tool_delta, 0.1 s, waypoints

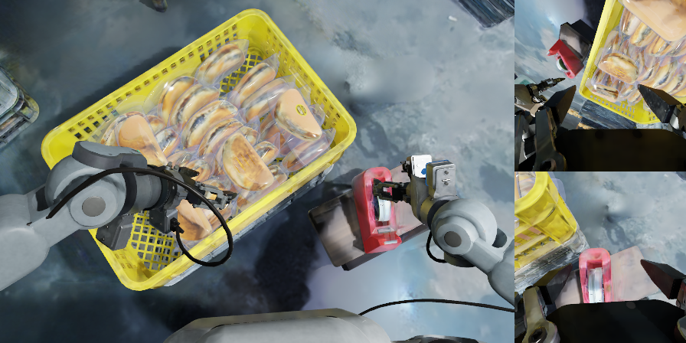R 316 953 228, -6 87 49, 99 0 13, 101. L -77 783 173, 48 85 21, -80 32 51, 91. Camera 1334, 0 97 24, 100 0 0

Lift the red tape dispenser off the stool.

R475487505501499500500 L481485498501505528501
